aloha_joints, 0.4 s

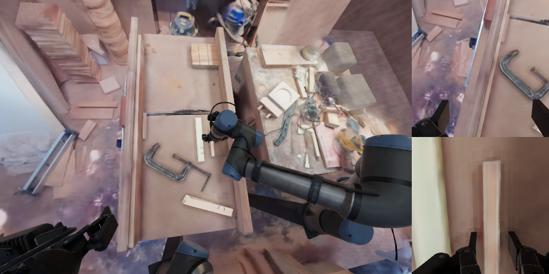R joints -42 -128 -87 -55 90 60, 550 30 22, 0 0 -100, -21 -98 0, 36. L joints -44 -54 -111 -84 71 40, 371 462 427, 47 2 -88, 3 -100 -1, 88. Camera 386 237 839, 23 -21 -95, -28 -95 14
[-0.768, -0.936, -1.938, -1.464, 1.246, 0.693, 1.00, -0.725, -2.237, -1.523, -0.955, 1.574, 1.046, 0.41]

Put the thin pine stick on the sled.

[-0.768, -0.936, -1.938, -1.464, 1.246, 0.693, 1.00, -0.735, -2.110, -1.495, -1.106, 1.574, 1.036, 0.40]
